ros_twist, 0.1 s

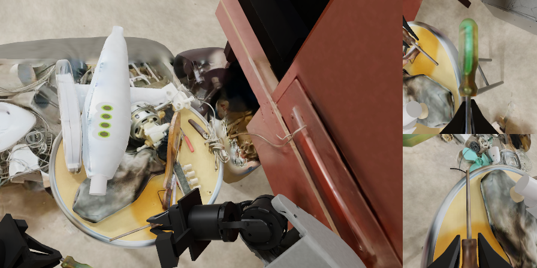R 393 -28 57, 36 68 -64, 87 0 49, 18. L 393 140 82, -9 -62 -78, -48 71 -52, 5. Camera 286 34 600, 41 -34 -85, -37 -91 19

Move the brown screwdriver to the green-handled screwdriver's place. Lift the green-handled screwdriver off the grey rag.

right_twist: {linear: {x: -0.001, y: 0.007, z: 0.002}, angular: {x: 0.01, y: 0.00, z: 0.03}}
right_gripper: {position: 0.000}
left_twist: {linear: {x: 0.000, y: 0.000, z: 0.000}, angular: {x: 0.00, y: 0.00, z: 0.00}}
left_gripper: {position: 0.000}
